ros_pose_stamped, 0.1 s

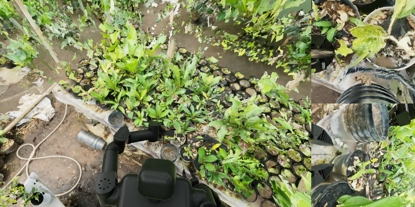R 246 -228 108, 88 21 -43, 24 -97 0, 37. L 496 -14 100, 9 -15 -98, -99 12 -11, 6. Camera -86 -2 1504, 56 4 -83, 8 -100 1
right_pose: {position: {x: 0.2461, y: -0.2276, z: 0.1085}, orientation: {x: -0.840, y: -0.103, z: -0.529, w: 0.063}}
right_gripper: {position: 0.0370}
left_pose: {position: {x: 0.4964, y: -0.0138, z: 0.1002}, orientation: {x: 0.656, y: -0.749, z: 0.086, w: 0.014}}
left_gripper: {position: 0.0057}

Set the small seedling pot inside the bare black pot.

right_pose: {position: {x: 0.2460, y: -0.2275, z: 0.1084}, orientation: {x: -0.840, y: -0.103, z: -0.529, w: 0.063}}
right_gripper: {position: 0.0375}
left_pose: {position: {x: 0.4943, y: -0.0130, z: 0.1187}, orientation: {x: 0.657, y: -0.749, z: 0.083, w: 0.017}}
left_gripper: {position: 0.0000}
